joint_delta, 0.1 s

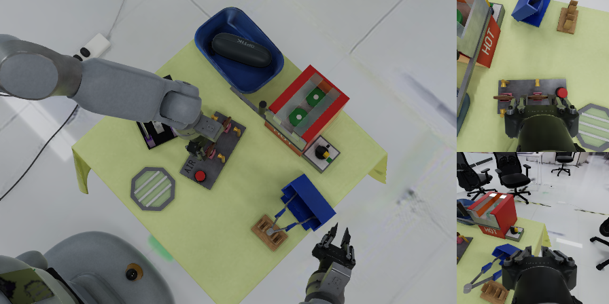R joints 21 19 -76 96 89 -24 4, 619 -336 192, 70 25 -67, 34 -94 -1, 22. L joints -35 -78 116 -73 -92 26 26, 548 30 54, 7 -25 -97, -96 -27 0, 49. Camera 361 -228 1448, 15 16 -98, 72 -69 0

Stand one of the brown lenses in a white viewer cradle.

R500500500500500500500501 L498502500499501500500492
